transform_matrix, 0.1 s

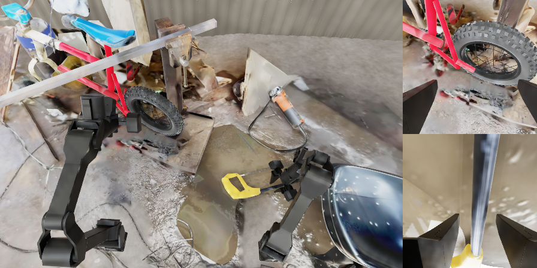R 282 -357 -21, -13 33 -93, -94 -33 2, 39. L 356 276 359, 79 0 -61, 1 -100 1, 86. Camera -115 -19 1003, 54 1 -84, 6 -100 2
right matrix: 0.307 -0.943 -0.133 0.282 -0.883 -0.334 0.330 -0.357 -0.355 0.016 -0.935 -0.021; gripper: 0.039
left matrix: 0.612 0.010 0.791 0.356 0.014 -1.000 0.002 0.276 0.791 0.010 -0.612 0.359; gripper: 0.086

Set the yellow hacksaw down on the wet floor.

right matrix: 0.308 -0.942 -0.131 0.283 -0.883 -0.334 0.329 -0.357 -0.353 0.014 -0.935 -0.021
